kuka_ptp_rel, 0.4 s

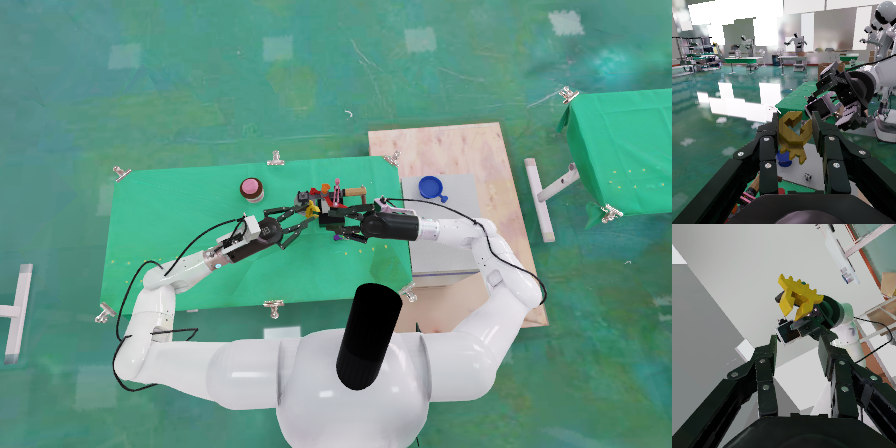R joints 66 -45 -57 59 -15 -79 104, 360 31 483, 9 99 12, -60 15 -78, 42. L joints -34 31 23 -74 17 71 23, 383 93 483, 41 -91 5, -91 -41 -2, 33. Camera 55 30 1415, 30 -1 -95, -3 -100 0

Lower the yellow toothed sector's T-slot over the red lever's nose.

R: PTP_REL {A1 -7.43, A2 0.16, A3 2.75, A4 4.67, A5 -1.87, A6 9.12, A7 -11.45}
R: GRIP(41.5)
L: PTP_REL {A1 -18.58, A2 -1.61, A3 9.36, A4 3.11, A5 11.28, A6 -2.35, A7 -14.50}
L: GRIP(0.0)
